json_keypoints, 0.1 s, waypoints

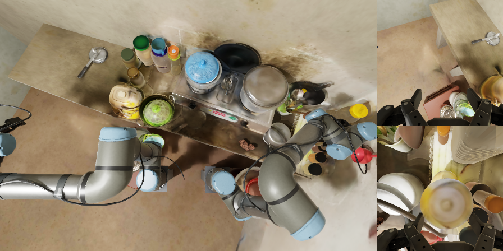R 225 -727 179, 0 0 -100, -33 -94 0, 87. L 223 763 399, 35 19 -92, 71 -70 13, 88. Camera 73 -14 1192, 23 0 -97, 2 -100 0
{"right": {"points": [225.5, -727.2, 299.3, 242.8, -676.0, 179.4, 207.4, -777.4, 179.2]}, "left": {"points": [180.9, 740.2, 509.2, 260.9, 725.5, 405.9, 184.8, 800.3, 392.3]}}

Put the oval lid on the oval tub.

{"right": {"points": [221.6, -725.9, 304.4, 239.3, -674.9, 184.5, 203.2, -776.3, 184.4]}, "left": {"points": [180.6, 740.9, 509.6, 260.3, 726.2, 406.1, 184.1, 801.0, 392.7]}}
